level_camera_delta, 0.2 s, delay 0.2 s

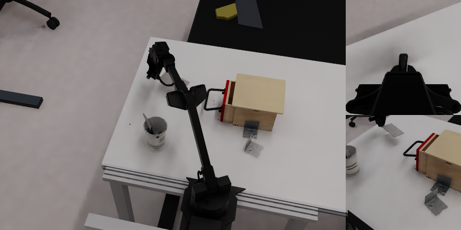R -74 1059 1008, -20 97 13, 55 0 84, 13. Camera 1118, -1 79 62, 100 1 0

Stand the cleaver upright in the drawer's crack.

R504495499506505498487
